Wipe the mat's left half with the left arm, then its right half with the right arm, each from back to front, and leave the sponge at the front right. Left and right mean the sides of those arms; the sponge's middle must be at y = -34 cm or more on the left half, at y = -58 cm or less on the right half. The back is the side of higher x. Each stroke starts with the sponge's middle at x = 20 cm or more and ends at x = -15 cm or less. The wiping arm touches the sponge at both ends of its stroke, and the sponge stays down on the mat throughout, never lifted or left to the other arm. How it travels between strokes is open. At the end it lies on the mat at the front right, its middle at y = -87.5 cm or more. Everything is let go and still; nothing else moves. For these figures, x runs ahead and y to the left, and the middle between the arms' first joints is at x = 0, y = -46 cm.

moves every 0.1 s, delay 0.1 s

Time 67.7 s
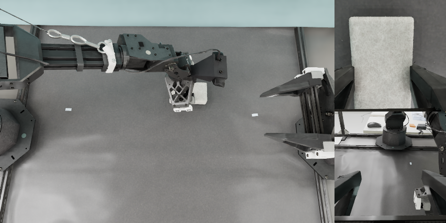C574 R542603277400504501501498600065 L521668314530595499498500400048

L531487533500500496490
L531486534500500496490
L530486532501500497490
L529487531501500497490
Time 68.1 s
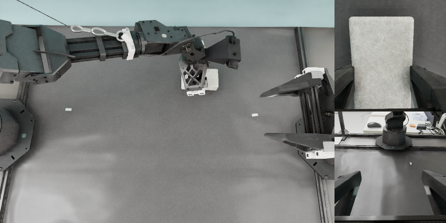C574 R542603277400504501501498600065 L529669325530595499498499400048

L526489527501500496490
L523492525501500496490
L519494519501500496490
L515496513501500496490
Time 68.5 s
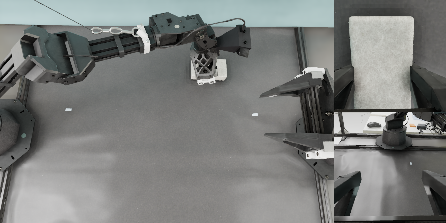C574 R542603277400504501501498600065 L536672333529596499498499400048

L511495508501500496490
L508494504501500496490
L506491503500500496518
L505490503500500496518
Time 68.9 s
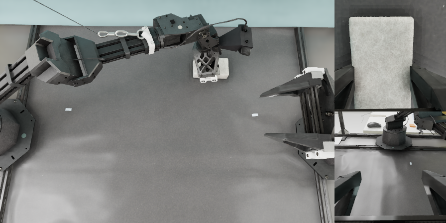C574 R542603277400504501501498600065 L537675334531595499497500400052

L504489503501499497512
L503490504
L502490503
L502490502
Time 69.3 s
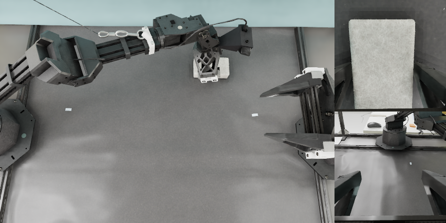C574 R542603277400504501501498600065 L538675335532595499497500400064

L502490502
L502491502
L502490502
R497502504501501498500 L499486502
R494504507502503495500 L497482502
